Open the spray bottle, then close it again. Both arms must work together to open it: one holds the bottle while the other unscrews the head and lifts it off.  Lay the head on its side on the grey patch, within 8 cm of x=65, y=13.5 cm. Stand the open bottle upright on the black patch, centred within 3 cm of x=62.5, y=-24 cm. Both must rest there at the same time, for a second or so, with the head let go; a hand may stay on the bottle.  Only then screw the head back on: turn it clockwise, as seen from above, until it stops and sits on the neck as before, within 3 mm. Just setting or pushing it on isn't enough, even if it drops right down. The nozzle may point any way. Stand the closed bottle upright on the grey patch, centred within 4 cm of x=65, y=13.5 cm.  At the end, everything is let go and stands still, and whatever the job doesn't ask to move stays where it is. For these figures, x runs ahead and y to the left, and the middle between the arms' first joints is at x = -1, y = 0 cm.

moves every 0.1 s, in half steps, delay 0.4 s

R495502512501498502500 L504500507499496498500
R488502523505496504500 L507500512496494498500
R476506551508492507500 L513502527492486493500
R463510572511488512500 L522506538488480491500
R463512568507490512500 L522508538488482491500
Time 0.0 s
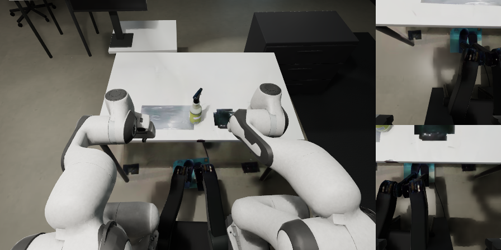C556 R563708375498600503600502502078e567622260 L438707368500600498600500502078e441623254

R460516576505488513500 L525510543485480490464
R460516583506488515500 L530510548482478489464
R457516594510486517500 L533510553481476488480
R465514575505488513500 L527508542482482489500
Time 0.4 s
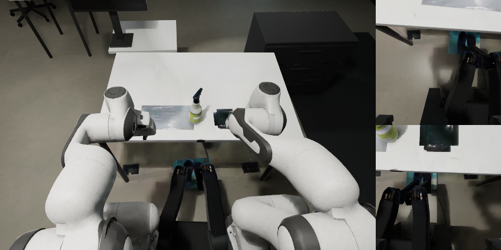C556 R559708383495599510600504507078e568621265 L439707372503600497600497509070e441621259

R466518577508488514500 L529510546482482489506
R462520582511486515500 L531510549480478489500
R459520586512484516500 L533508550480476489500
R459526590516480521500 L538510561478472485500
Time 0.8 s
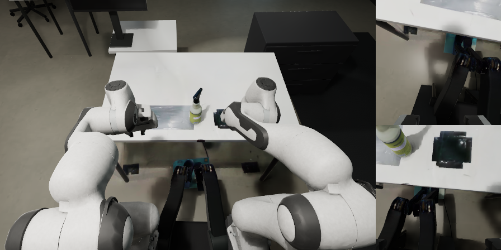C556 R554709394488598515599510513078e568618276 L442707378509599493598493519042e441618268

R458532596520478523500 L543510570477468483500
R471530574515482519500 L536510558479476487500
R476538567518480520500 L536512562479474487500
R476540567524476521500 L539512568475470484500
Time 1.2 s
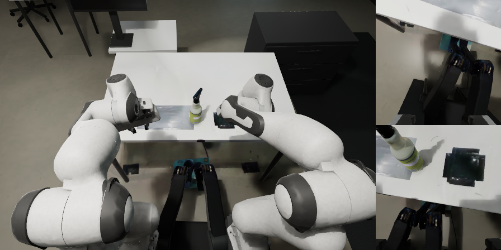C556 R549710404480596521597516520078e568616285 L445708383515598489595489529042e441617276

R474544570528472525500 L544510576474466483500
R476550574531470526500 L546510584473464481500
R475552577533470525500 L548512588473464481500
R477552580535470524500 L548514588473464481500
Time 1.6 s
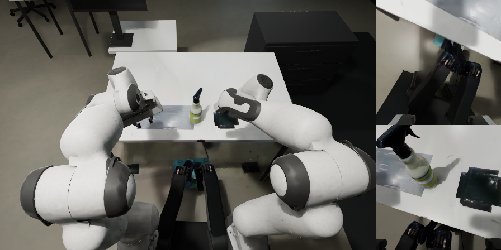C556 R544714414466590528592524532078e568616296 L449708391524596484589485543042e440616288

R475552581535470524500 L546514589472464479500
R473550582534468527500 L546512589472464479500
R473550582535468528500 L546512589472464479500
R474550584535468528500 L545512590473464481500
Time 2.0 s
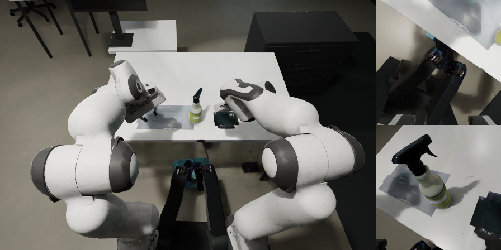C556 R541720422449578536581531549078e565618307 L455709402536591481578482560042e440617301

R479552579536468530500 L544512588473464481500
R478552575536470530500 L544512588472464479500
R478552563536470530500 L544510588472464479500
R477552552536470530500 L544510588472464479500
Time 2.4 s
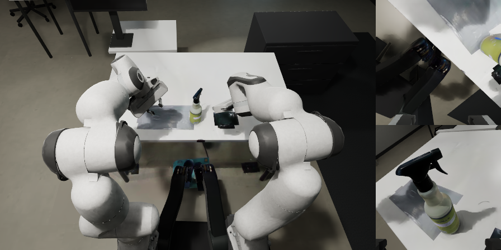C556 R536726432432563539567532567078e560622321 L461710414548585479563482575042e440620313

R474550538536470530500 L543510591475464480500
R470550529537470532500 L545510590475464480500
R471548521534472531500 L544510588475466480500
R474544519533474529500 L541510580475468480500
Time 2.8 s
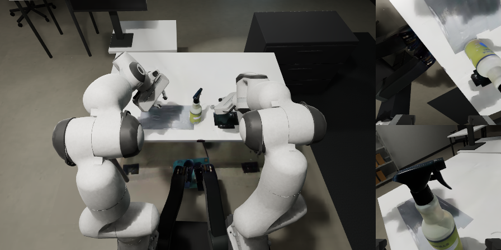C556 R533732439418545536551528582078e559628334 L467710425560578481546486588042e440625324

R480536518526480525500 L533510566479476484500
R480532518525482523500 L528510558482480485500
R481528515525484523500 L523508549484482488500
R483526514522484522500 L520506544486484487500
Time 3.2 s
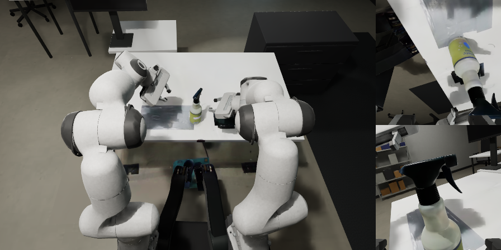C556 R528738441408527528534519592078e559636345 L473711436570570486528491596042e440630332

R486524512518488520500 L518504536488486491500
R489522513517488518500 L515506530491490492500
R488520511516488516500 L513506527492492493500
R488520511514488517500 L512506525492492493500
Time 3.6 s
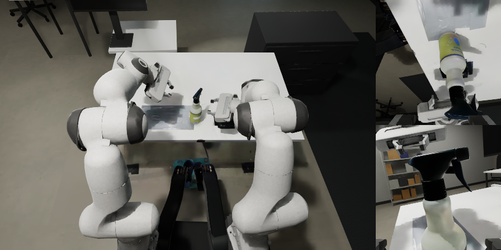C556 R525742442403514521522511597078e560643353 L476711443575565489518497598042e440634337

R491520508513490515500 L511506524493492492500
R492520507512490514500 L511506519494494494500
R494518506512490514500 L508506514495496496500
R496514505509492511500 L507506512495498496500
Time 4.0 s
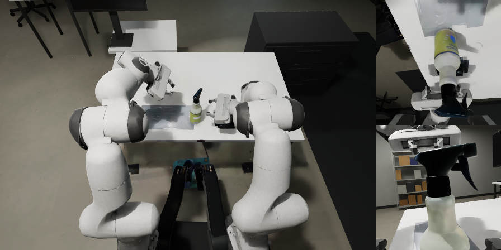C556 R523744443401506516516505599078e561648357 L477711446577563490514499599042e440635339

R498510504507494508500 L507506512
R499508503504496507500 L507506512
R501506502503496505500 L503506510
R502504499503496505500 L501506506
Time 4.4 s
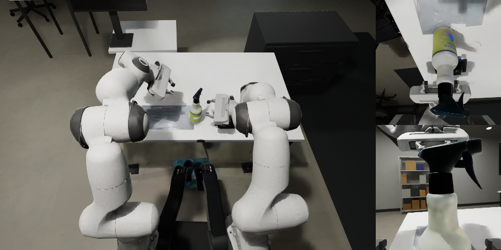C556 R522746443401502513513502599078e561652359 L478711446577563490513499599042e440636340

R502504499503496505500
R502506499
R502506499 L499496498
R500504500 L501496497
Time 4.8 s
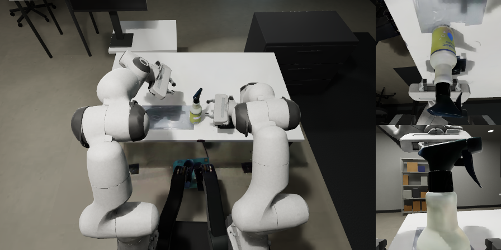C556 R522746443401500512512501599078e562653361 L478713448578562490512501599042e440637341

R499502498 L501496497
hold
hold
hold
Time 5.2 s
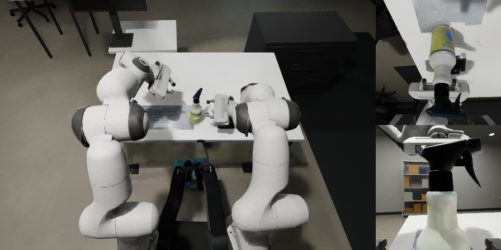C556 R523747443401498511511500599078e562654361 L478712448579561490512501599042e439637342

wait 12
R496496500499504498500
R491494501499508498500
R480492502499516498492 L503504498
R468490505499524498492 L508508498501502502500
R452488509499528498500 L521514500501506502500
R441490510499528498500 L533520502501510502500
R435492512499522498500 L546530504501514502500
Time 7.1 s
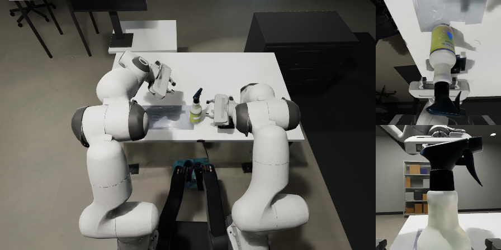C556 R522747444401498513513500599068e562654361 L478712448579561490512501599042e439637342

R436494513499516498500 L553538509501518502500
R450498513499512498500 L554542513501520502500
R464500514499510498500 L549542521501518502500
R476500514499510498500 L541538523503518501500
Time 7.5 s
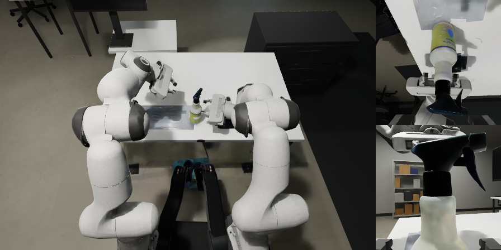C556 R513745445402498522522500598069e559651359 L483713447578561487515501599042e440638343

R486500515499510498500 L525528523504514502500
R490500515500508500500 L519524521504512502500
R492500514500508500500 L516522521505512501500
R489500513500508500500 L518522520505512501500
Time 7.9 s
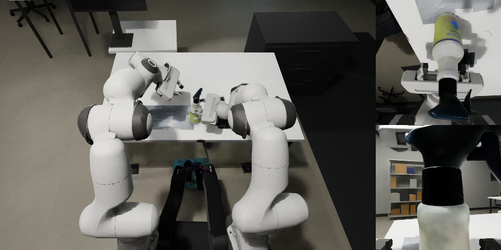C556 R508745445403498523523500597069e557651358 L490716447578560482521502598042e442640345

R489502513500508500500 L520524519504512500500
R489502513499508498500 L517522518504510500500
R492502514499508498500 L516524516503510501500
R492502514499508498500 L516524516504510502500
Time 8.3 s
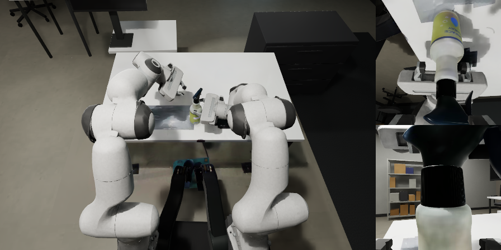C556 R507745446403498523523500597069e557650358 L492718447577561479524502597042e443643347

R494502513499508498460 L513520515505510501500
R496502514499508498460 L509518516505508501500
R496500509500506500460 L506516515505508501500
R497500506500502500460 L503514514505508501500
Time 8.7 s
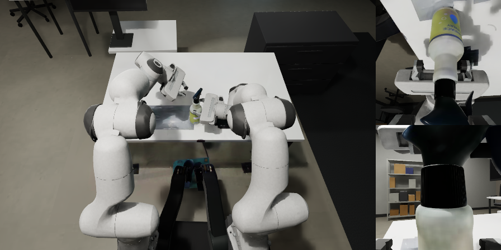C556 R506745446403498523523500597069e557650358 L494719448576560478526503597042e443644348

R499500505500502500460 L503514514505506501500
R500500504500502500460 L503516514504506500500
R500500504 L504514511503506501500
R500500504 L503512510
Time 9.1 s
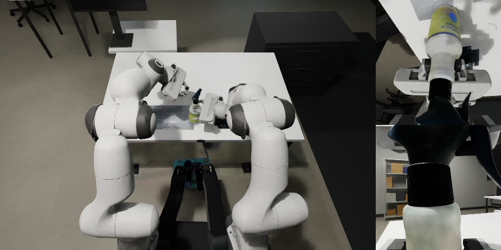C556 R506745447403499526526501597043e556650358 L495719448576561477527502596042e444645349

L501506506
L502500503
hold
L499496498
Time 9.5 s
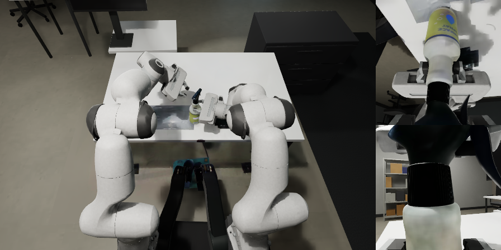C556 R506745447404499526526501596043e556650358 L495721450575561476530501596042e444647350

L498496497
L498498497
L498498497
hold
